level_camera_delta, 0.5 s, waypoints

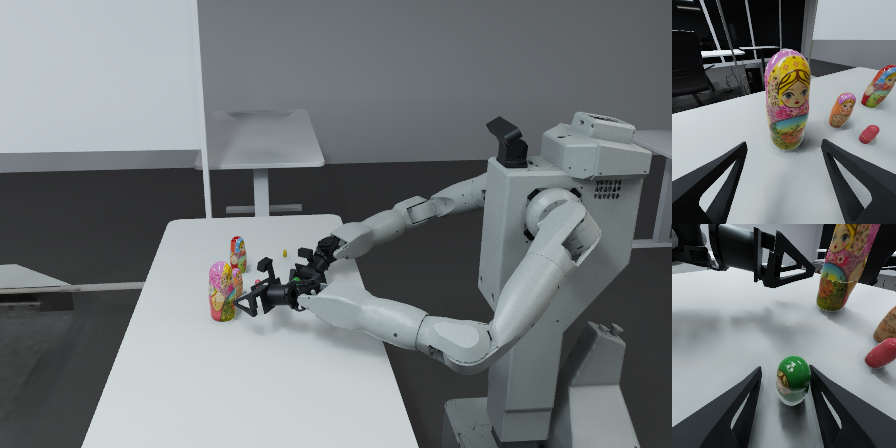R -119 890 1826, -47 34 -81, -87 0 50, 57. L -251 823 1670, -88 22 42, 43 1 90, 89. Base. Camera 911, 0 34 94, 100 0 0

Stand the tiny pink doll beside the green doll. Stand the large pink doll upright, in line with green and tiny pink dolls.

R498480550507516493501 L500500500500500500501
